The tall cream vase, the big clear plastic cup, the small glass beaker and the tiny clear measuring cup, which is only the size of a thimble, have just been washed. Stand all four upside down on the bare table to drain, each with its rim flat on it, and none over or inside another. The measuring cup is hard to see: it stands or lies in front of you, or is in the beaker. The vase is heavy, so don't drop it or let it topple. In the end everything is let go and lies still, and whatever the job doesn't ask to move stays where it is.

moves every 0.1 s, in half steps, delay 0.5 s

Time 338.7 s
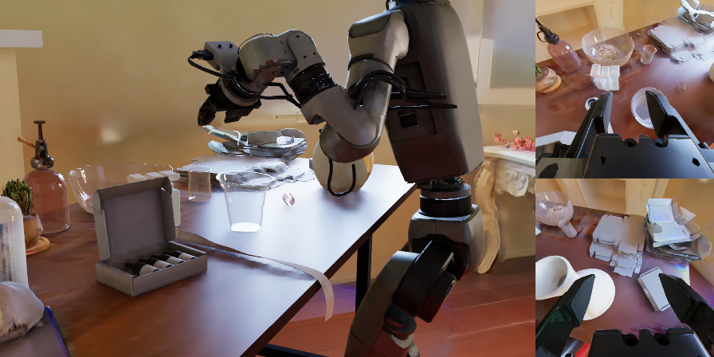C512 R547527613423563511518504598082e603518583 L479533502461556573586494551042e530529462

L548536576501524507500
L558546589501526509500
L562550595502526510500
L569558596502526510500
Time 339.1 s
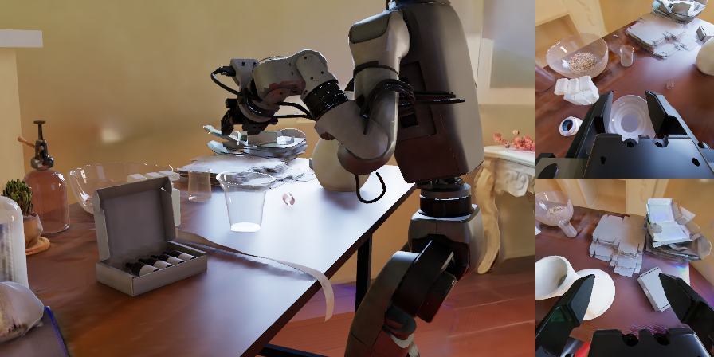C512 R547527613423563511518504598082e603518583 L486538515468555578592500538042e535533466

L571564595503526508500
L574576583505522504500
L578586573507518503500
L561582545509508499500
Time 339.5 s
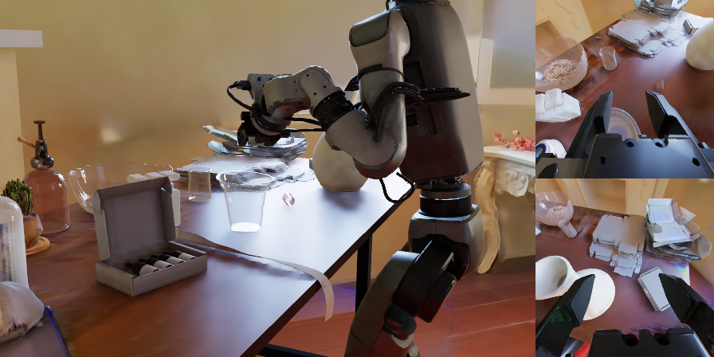C512 R547527613423563511518504598082e603518583 L493545526476554581596502528042e539535468

L544572525510500498500
L521550517510496498500
L508536518508496497500
L504514517505500498500
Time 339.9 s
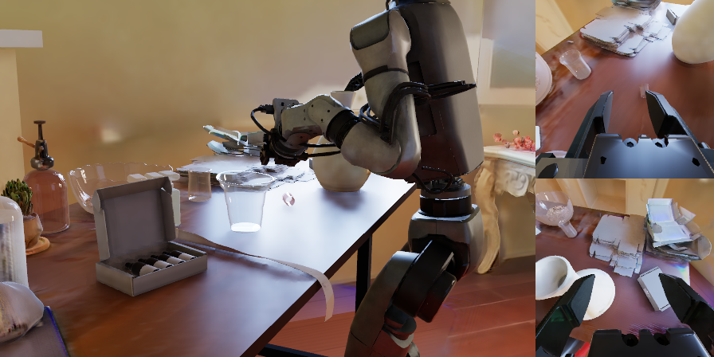C512 R547527613423563511518504598082e603518583 L506560542485553584599505515042e546536470

L504502512
L507494509
L507492509
L507492509
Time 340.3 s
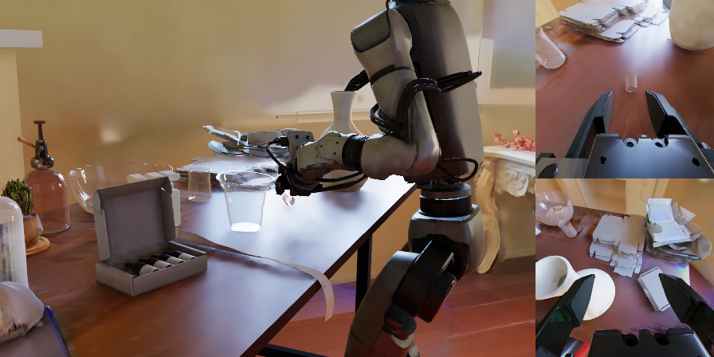C512 R547527613423563511518504598082e603518583 L510572544484551585599503517042e551536471

L505492509
L504492506
L502494505
L503494503
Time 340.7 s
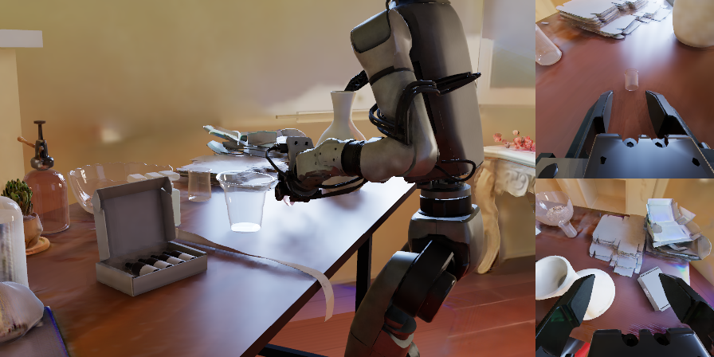C512 R547527613423563511518504598082e603518583 L510573544484551584599503517042e551537472

hold
hold
hold
hold
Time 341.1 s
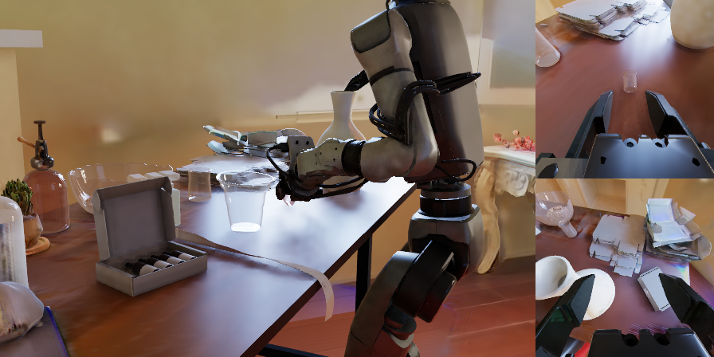C512 R547527613423563511518504598082e603518583 L511573545484550585599503516042e551537472

L498504504
L500506506
L499510513
L498514516
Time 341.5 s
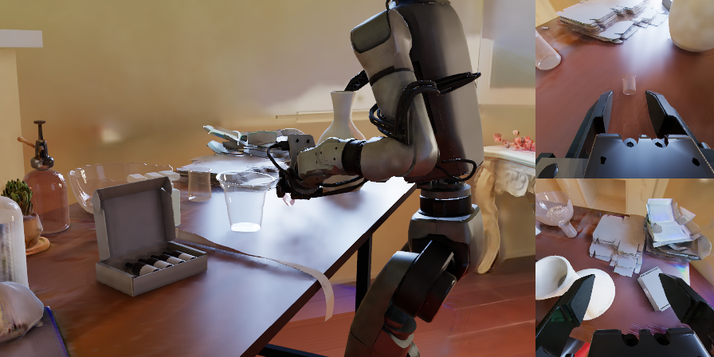C512 R547527613423563511518504598082e603518583 L511572545484549586599503516042e551537472

L497514518
L496516514
L498514510
L498512510
L498510510
L498510510
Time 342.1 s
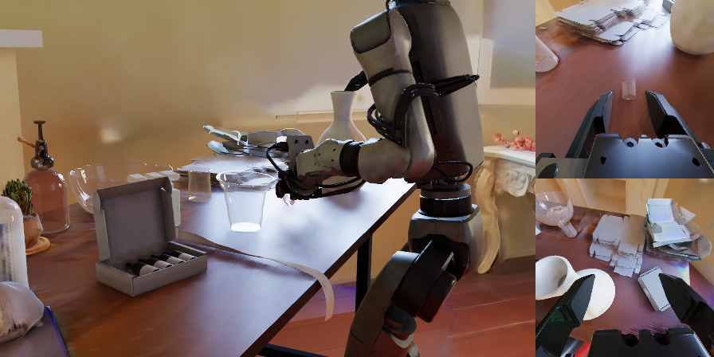C512 R547527613423563511518504598082e603518583 L510573548484549586599502517042e550538474

L499510508
L499508508
L498506504499500502469
L499504502499500502469
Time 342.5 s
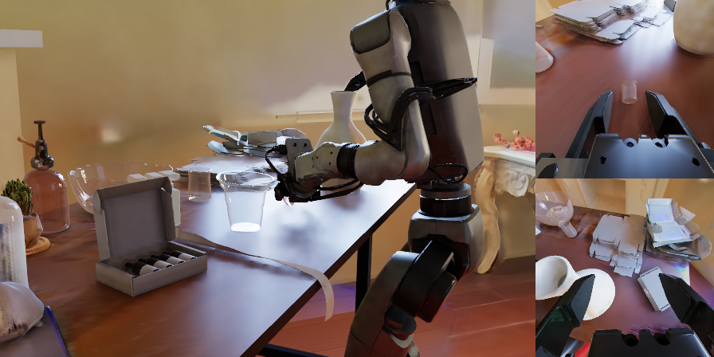C512 R547527613423563511518504598082e603518583 L510574550485549586599502517042e549539476

L500504500499500502482
L500502500499500502492
L500502500497500501492
L501502498498500499492
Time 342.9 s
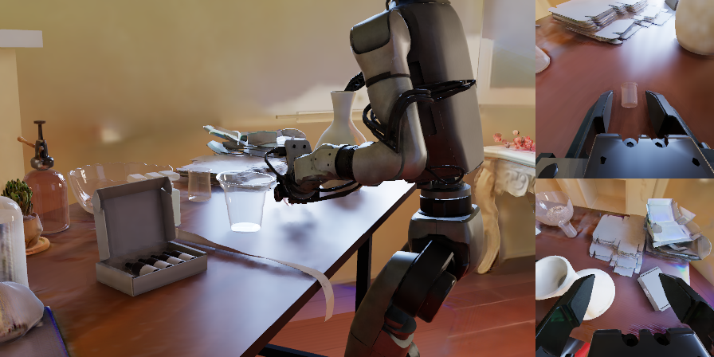C512 R547527613423563511518504598082e603518583 L510576552484549586599502517036e549539477

hold
hold
hold
hold
